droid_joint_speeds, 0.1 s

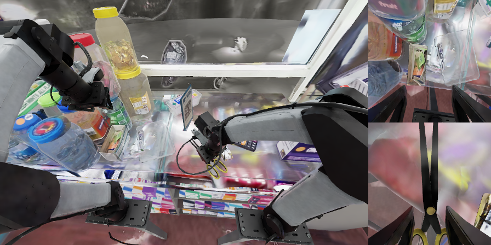R joints 41 92 45 -28 1 2, 230 -53 20, 20 16 -97, 63 -78 0, 43. L joints 17 72 86 -82 3 7, 245 316 275, 39 6 -92, 17 -99 0, 59. Camera -81 -4 559, 68 9 -72, 8 -100 -4

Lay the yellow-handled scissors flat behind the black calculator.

[0.02, 0.00, 0.03, -0.02, -0.01, 0.02, 0.56, 0.00, 0.00, 0.00, 0.00, 0.00, 0.00, 0.39]
